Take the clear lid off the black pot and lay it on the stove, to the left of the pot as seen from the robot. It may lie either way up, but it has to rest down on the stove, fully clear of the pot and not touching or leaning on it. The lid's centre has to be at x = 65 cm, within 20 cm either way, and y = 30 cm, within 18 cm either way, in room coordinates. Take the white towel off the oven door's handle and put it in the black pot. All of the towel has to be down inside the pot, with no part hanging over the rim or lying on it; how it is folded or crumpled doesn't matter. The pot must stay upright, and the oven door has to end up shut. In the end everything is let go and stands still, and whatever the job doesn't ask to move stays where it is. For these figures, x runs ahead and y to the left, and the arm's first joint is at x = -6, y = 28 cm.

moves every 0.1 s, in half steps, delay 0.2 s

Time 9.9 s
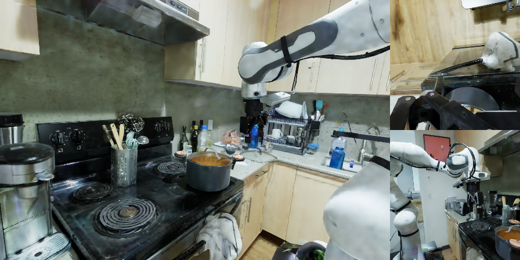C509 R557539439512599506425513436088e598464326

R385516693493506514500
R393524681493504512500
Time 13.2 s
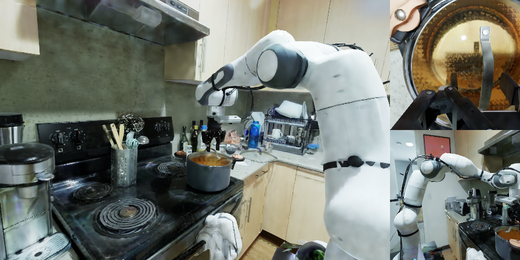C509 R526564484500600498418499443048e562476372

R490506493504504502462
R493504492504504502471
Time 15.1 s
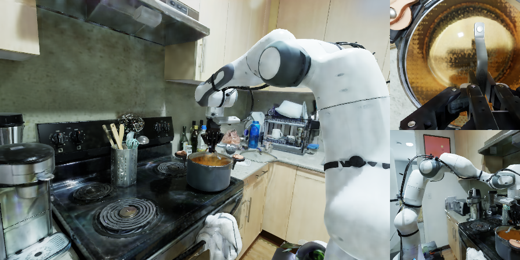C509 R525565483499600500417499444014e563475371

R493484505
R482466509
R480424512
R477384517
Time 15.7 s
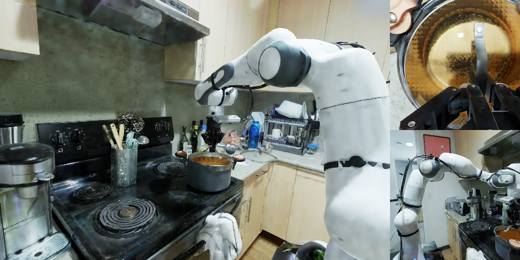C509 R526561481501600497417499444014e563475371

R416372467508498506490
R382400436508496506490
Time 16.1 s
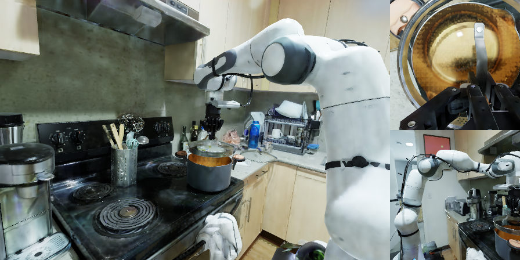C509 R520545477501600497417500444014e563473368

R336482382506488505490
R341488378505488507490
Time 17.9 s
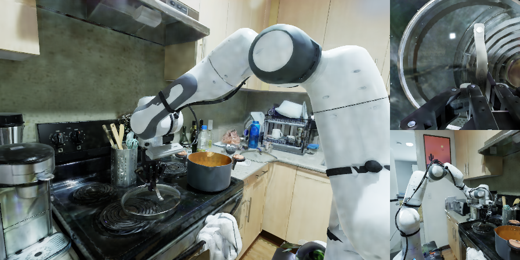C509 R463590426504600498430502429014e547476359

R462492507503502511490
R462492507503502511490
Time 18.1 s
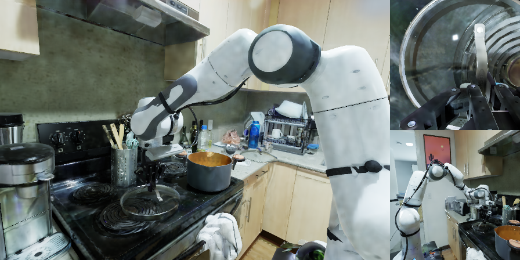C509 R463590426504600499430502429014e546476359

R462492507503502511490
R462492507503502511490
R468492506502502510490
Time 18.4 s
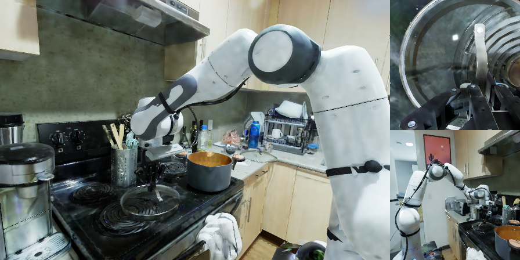C509 R463590426503600499430502429014e546476359

R476494503501502507490
R483494502
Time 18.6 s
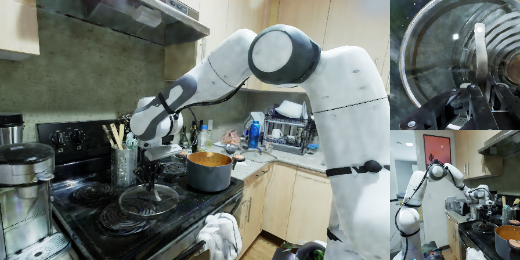C509 R461590427502600500430501429014e546476359

R489494503
R494496503
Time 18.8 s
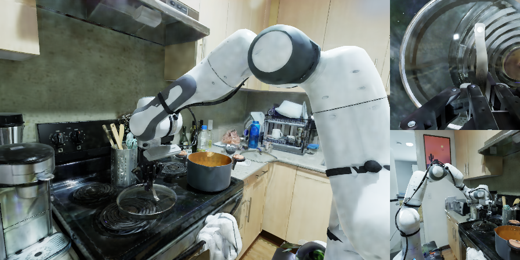C509 R459590427500600501429500429014e546477359

R496496503
hold
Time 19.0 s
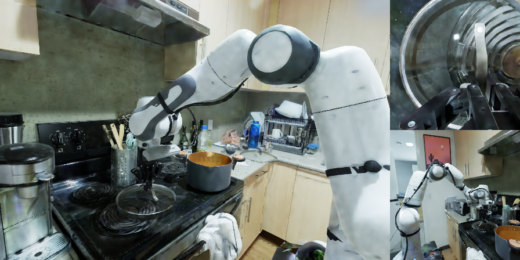C509 R459590427499600501429500430014e546477359

hold
hold
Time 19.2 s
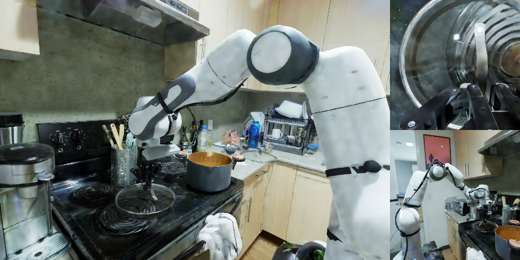C509 R458590427499600501429500430014e546477359

hold
R503500499
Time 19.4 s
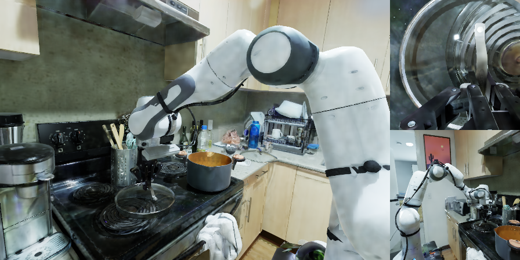C509 R458590427499600501429500430014e546477359

R503500499
R503500499
R503498499
R503498499
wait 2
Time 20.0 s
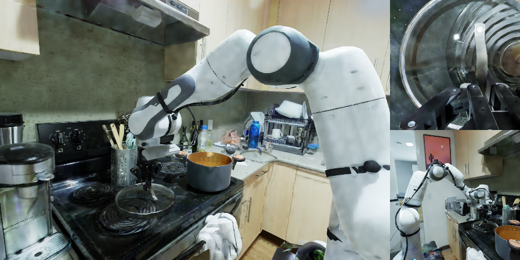C509 R458590427499600500429500430014e546477360

hold
R501500498500500500540
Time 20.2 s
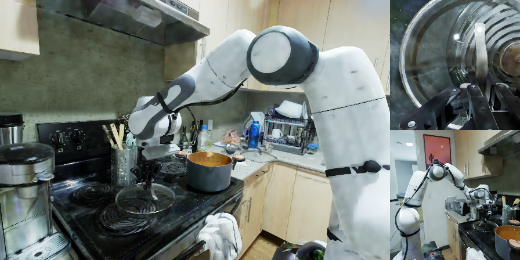C509 R458590427499600500429500430014e546477360

R501502498500500500540
R501490498500500500540
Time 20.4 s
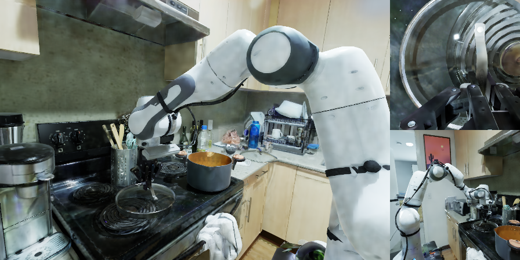C509 R458589427499600500429500430014e546477360

R505484496498500499533
R510462494498500499524
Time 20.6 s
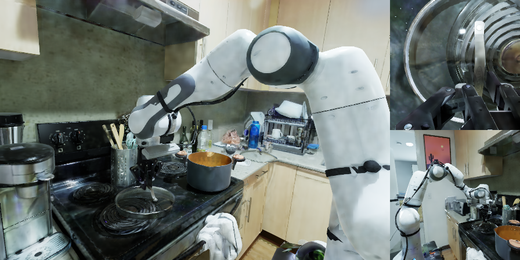C509 R458588428499600501429500430033e546477360

R514440491498500499515
R539432491498498499506
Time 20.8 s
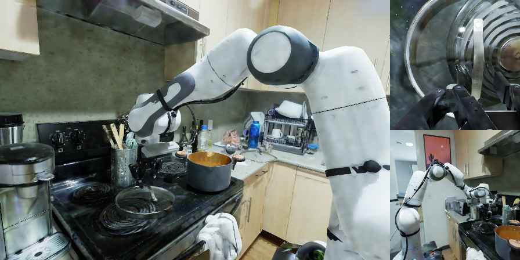C509 R457586428499600501429499430051e546476359

R562434490
R609462487
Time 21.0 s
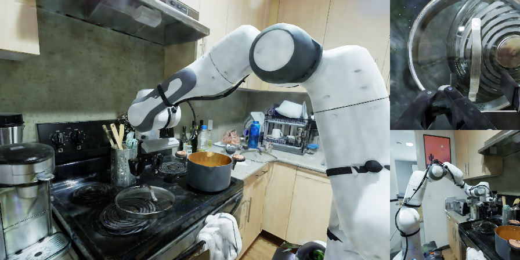C509 R458580428499600500429499430057e548475358

R646490484499496497500
R677518478499494497522
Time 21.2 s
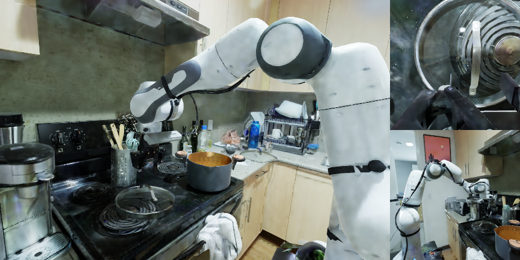C509 R460576428498600500429499430057e551473357

R692532474501492498522
R695538473504492500528
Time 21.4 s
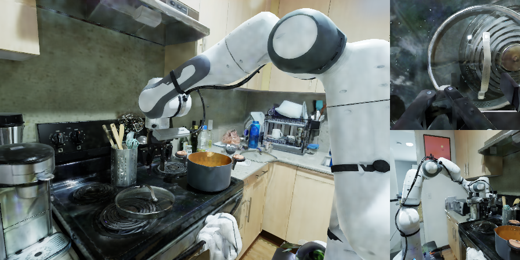C509 R469574428499600499429498430058e556470355

R696538472504490500519
R693542468505490503510
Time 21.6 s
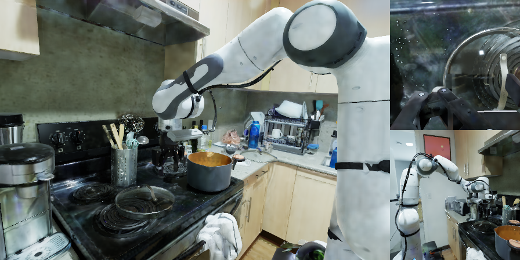C509 R485575428500600498430498429078e565467351

R689546468505490503500
R680562468505490503500
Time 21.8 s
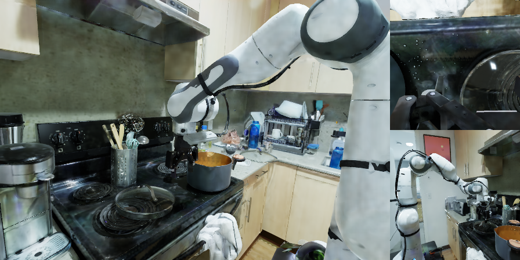C509 R499577428500600497431498428088e572465348

R671576468505490503500
R642592471505492503500
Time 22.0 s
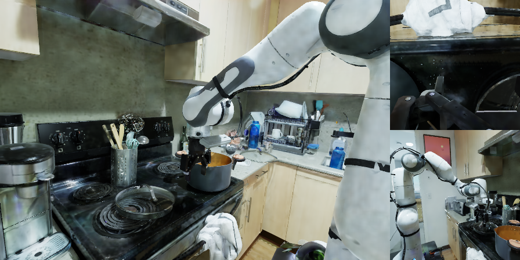C509 R512580427500600497432498427088e578463344

R616602473505494503500
R578592476506494501500
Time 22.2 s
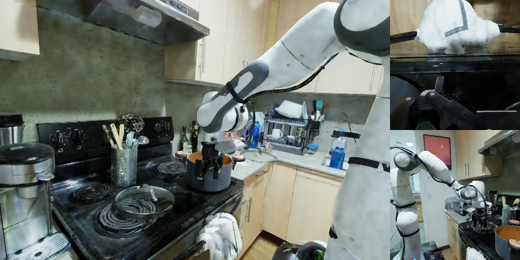C509 R524585426500600498433498426088e582463342

R551578480504494500500
R528554485504496500500
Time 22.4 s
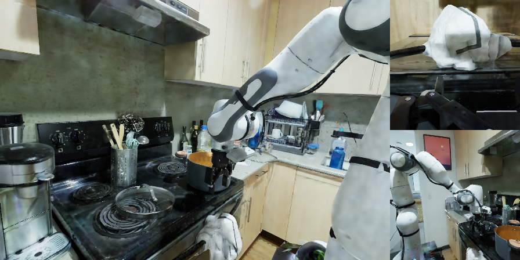C509 R529590425499600498433498426088e584463342

R515536492
R512526495
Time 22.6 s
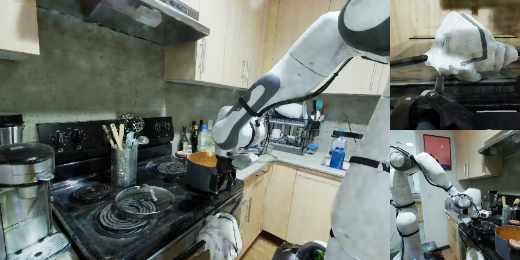C509 R533595424499600498434498425088e584463342

R511522497
R511522497
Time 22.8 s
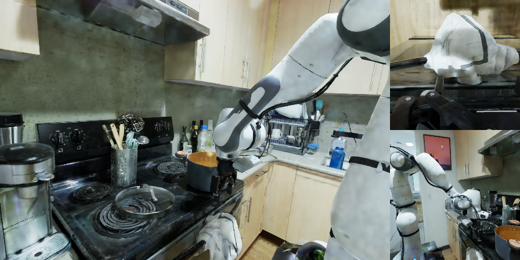C509 R533596424499600498434498425088e584463342

R511522497
R509520496
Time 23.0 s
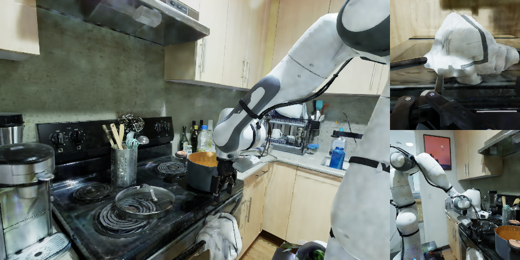C509 R533596424499600499434498425088e584463342

R506514497
R503506499
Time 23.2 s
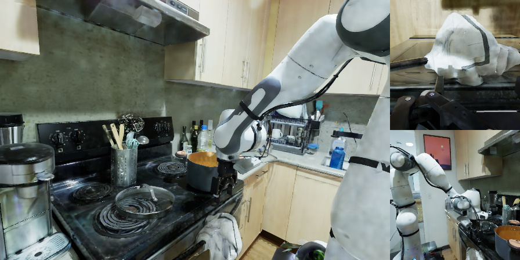C509 R534598423499600500434499425088e584463342

hold
hold
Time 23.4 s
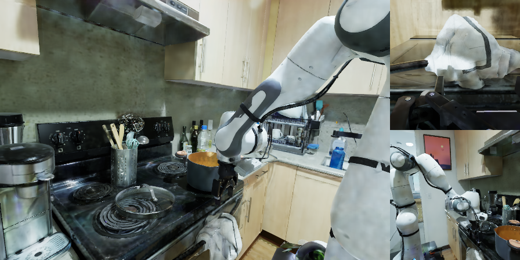C509 R534599423499600500434499424088e584463343

hold
hold
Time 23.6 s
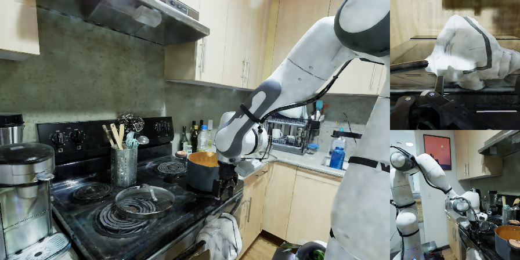C509 R534599423499600500435499424088e584463343

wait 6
R493514501
R489530503
R484562505
R481590506
R483602502
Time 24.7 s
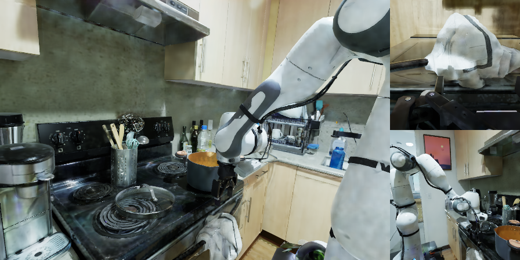C509 R533600424499600501435500424088e582463345

R488602501
R494584499
